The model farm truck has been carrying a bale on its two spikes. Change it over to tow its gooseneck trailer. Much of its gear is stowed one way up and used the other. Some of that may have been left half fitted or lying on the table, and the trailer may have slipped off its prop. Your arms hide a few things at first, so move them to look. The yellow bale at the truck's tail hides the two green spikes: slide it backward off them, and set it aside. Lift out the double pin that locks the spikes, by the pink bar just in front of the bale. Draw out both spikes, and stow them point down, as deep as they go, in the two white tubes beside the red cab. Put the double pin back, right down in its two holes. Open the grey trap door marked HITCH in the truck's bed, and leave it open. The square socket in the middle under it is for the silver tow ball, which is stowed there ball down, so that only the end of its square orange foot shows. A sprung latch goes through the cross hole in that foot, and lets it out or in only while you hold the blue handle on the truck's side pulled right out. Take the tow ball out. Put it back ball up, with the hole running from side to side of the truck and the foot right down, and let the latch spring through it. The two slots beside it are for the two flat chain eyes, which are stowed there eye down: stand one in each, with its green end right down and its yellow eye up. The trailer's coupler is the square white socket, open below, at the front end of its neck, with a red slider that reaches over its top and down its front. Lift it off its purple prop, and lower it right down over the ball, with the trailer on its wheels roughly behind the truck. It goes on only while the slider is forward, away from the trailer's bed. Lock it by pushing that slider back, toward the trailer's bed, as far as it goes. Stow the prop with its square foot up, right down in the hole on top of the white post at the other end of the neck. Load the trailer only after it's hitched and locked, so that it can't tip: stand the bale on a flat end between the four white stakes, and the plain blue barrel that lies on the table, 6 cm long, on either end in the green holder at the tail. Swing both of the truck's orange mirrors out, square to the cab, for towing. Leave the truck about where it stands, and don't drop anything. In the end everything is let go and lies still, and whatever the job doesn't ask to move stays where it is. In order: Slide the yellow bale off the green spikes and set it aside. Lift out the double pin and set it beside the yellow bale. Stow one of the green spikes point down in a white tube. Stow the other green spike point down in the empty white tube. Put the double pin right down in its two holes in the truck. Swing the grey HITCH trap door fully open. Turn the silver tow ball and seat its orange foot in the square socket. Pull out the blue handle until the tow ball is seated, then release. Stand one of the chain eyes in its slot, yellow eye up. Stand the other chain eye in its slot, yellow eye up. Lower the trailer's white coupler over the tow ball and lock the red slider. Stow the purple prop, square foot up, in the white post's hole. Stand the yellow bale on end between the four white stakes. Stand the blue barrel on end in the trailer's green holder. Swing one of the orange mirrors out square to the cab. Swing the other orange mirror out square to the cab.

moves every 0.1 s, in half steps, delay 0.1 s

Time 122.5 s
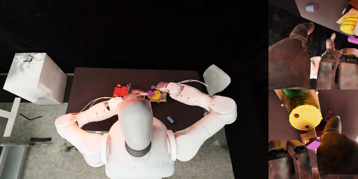C567 R543778359492600499547502412092e613687298 L512773330563577486545479587043e395732286

R420428511500514561500 L608556463502520497500
R404426509500508561500 L611556465504520498500
R397428505502502560500 L610556467507520501500
R395432504502500555500 L611554468508520503500
R406442503500502548500 L606552471509518507500
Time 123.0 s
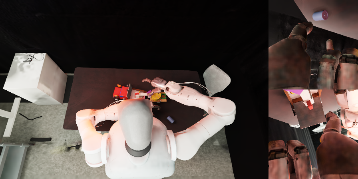C567 R519758362440580502531525408092e613692298 L541790321560577478560475576046e418745298

R420450501500502543500 L599550474511516509500
R444464500498502532500 L576540481508512509500
R463478499498500522500 L558528484508508509500
R482490501500500510500 L537520491506506505500
R496498499 L523512493503504502500
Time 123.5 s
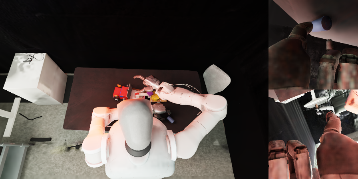C567 R503748362418558502521533408092e608697305 L561801316551583479570475567046e440749303

L511506496
L504500498
hold
hold
R509496507495508509491 L511518499500504500492
R517494511491516518491 L524536496500506500492
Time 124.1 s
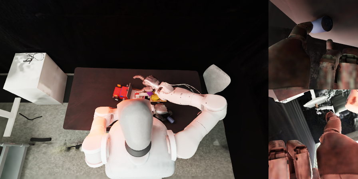C567 R503747362417556503519532407090e609698305 L564803316550584479571475566045e444749303

R529492515485526529476 L525532491
R537488521480534538480 L520528490
R531492519478532538479 L511514493500500500479
R525494517477528536487 L502502497500500500479
R513496510483518528500 L500500500500500500490
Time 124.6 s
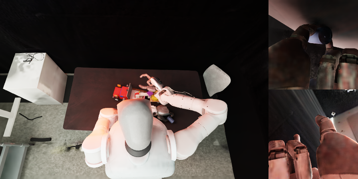C567 R511744367407531519486517402051e612705300 L568809315549584478572475564031e451751301

R501500506488512519500e501534488 L500500500500500500490
R499500502494506508500e502524491 L500500500500500500490
hold
L500486500
L500470500
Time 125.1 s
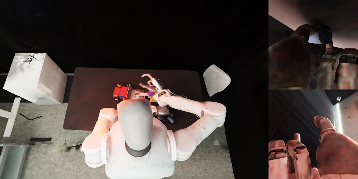C567 R512744368405522524477508403048e612710298 L568809314549584478572475564031e450751301

L496476502497498500490
L492488501494496501490e486508492
L483488499483488505490e474512487
Re502514491 L472482496474482507490
Re503516490 L442472500463474514490
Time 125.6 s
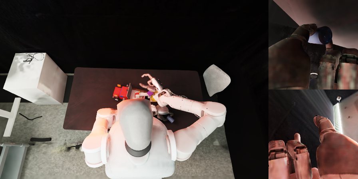C567 R512744368405522524477508403048e612710298 L566803314549583473569483571031e445751301

L416466500454468520490
L396466510459470524490
L381464516466474527490
L380460536482476524490
L386458548495476519490
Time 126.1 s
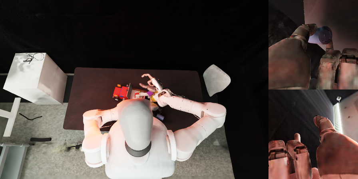C567 R512744368405522524477508403048e613712297 L540793316542580457547522585031e424748297

Re503516490 L399450564509480515490
Re503518490 L412442576519484512490e436444503
L426436584522484507490e448444505
L434432588523484503490
L437432593521482493490
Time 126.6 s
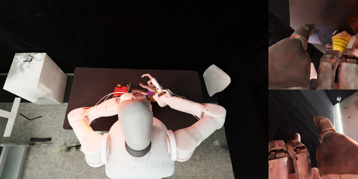C567 R512744368405522524477508403048e613713296 L518780333539588471530517594031e407737296

L438436596514482485490
L439440597509484472490
Re502516491 L441442598506486459490
Re502516491 L453452590507492439490
L468458577511496425490
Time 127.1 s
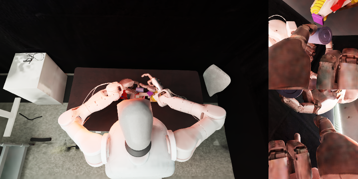C567 R512744368405522524477508403048e613715295 L500761361565575490517498599031e398731291

L478468551513498434490
L487474533518500445490
L494480518514500463490
L498486509508498476490
L499488507508498483490
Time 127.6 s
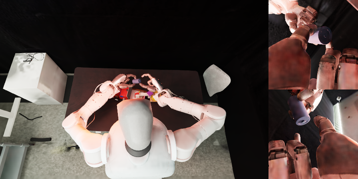C567 R512744368405522524477508403048e613716295 L496754372594535498510479597031e401739288

Re500516490 L499492504507498488490
Re502514491 L499494502502500494490
hold
hold
hold
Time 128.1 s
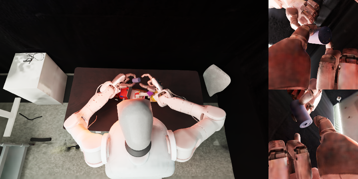C567 R512744368405522524477508403048e613717294 L496752373596529500508475596031e403741288

hold
hold
hold
hold
R482504506502498501491
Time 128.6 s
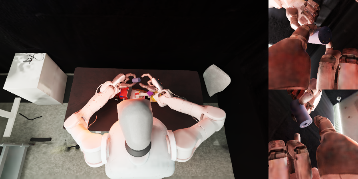C567 R512744368405522524477508403048e613718294 L496752373596528500508475596031e403741288

R464508510502498504491
R464506507
R469504507
R486502505502500501479
R496500502503500500479e498510496
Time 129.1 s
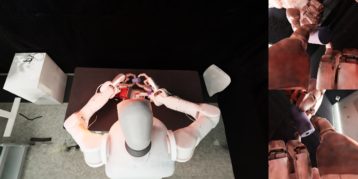C567 R505746370405520523478508403036e609721298 L496752373596528500508475596031e403741288

R500500500501500498490
R500502500500500500490
R500500500500500500490
L500502500500500500520
L500500500500500500520
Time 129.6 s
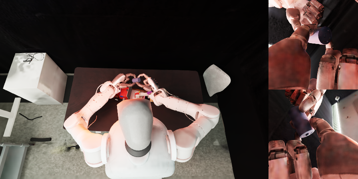C567 R505746370405520523478509403031e608722298 L496752373596529500508475597032e403741288

L500500500500500500511
hold
hold
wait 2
L479494501
L457488500
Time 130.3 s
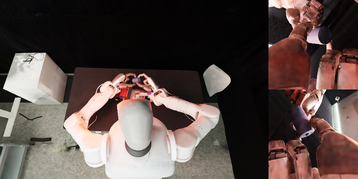C567 R505746370405520524478509403031e609722298 L495752373596528500508475597046e402741287

L442496500502498504494
L432508500503496510494
R522508497501498493490 L417538499502492520482
R544516496503496487490e526490470 L407562496499488527484
R572522493506496477490e539476457 L404578493495486529480
